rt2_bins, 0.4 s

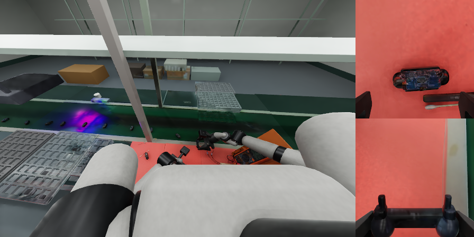R 406 -79 83, 0 72 -69, 100 1 1, 64. L 280 56 49, 27 -20 -94, -62 -78 -1, 71. Base. Camera 62 61 694, 69 0 -72, 0 -100 0

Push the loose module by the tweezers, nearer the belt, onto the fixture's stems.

0 128 128 128 128 128 128 190 127 127 128 127 129 128 52 128 128 128
